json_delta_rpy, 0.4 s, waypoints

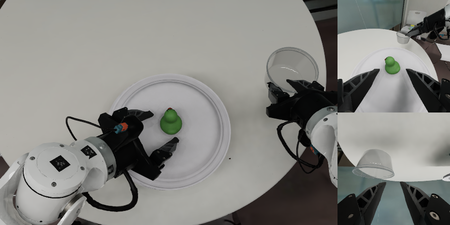R 402 -317 104, 81 -8 -58, 9 100 0, 31. L 375 -34 139, 35 -71 -61, -90 -44 0, 62. Camera 168 20 750, 35 -12 -93, -31 -95 0

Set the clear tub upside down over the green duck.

{"right": {"position": {"x": -0.1, "y": -0.3, "z": 0.1}, "rotation": {"roll": 0.0, "pitch": 0.0, "yaw": 0.1}}, "left": {"position": {"x": -24.3, "y": 62.0, "z": 60.4}, "rotation": {"roll": -0.1, "pitch": -0.2, "yaw": -0.3}, "grip": 0.97}}
